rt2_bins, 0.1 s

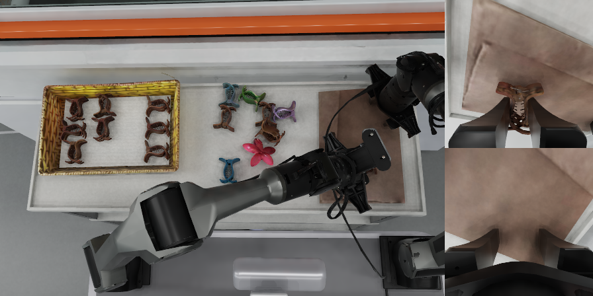R 311 -270 -59, 4 2 -100, 90 44 5, 51. L 174 -201 -38, 16 -49 -86, 94 34 -2, 19. Camera 3 0 846, 25 8 -96, -2 -100 -9

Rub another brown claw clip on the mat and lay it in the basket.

0 128 128 128 128 128 128 107 139 133 128 128 128 134 255
